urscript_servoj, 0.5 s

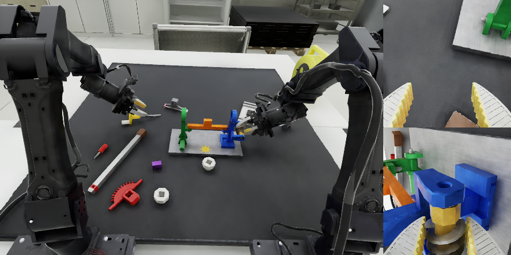R joints -2 123 74 -46 -60 -6, 364 -135 75, 0 86 -50, 0 -50 -86, 27. L joints 13 123 86 -52 50 86, 415 206 102, 15 -76 -63, -97 -22 4, 43. Camera -155 38 522, 76 -1 -65, 2 -100 4
servoj([-0.0328, 2.1539, 1.2855, -0.8069, -1.0456, -0.1076]) # right
rq_move(177) # right
servoj([0.2233, 2.1497, 1.4980, -0.9061, 0.8808, 1.4962]) # left
rq_move(130) # left

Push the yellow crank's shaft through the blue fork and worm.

rq_move(255) # right
servoj([0.2670, 2.1707, 1.5862, -0.8931, 0.6481, 1.3588]) # left
rq_move(127) # left
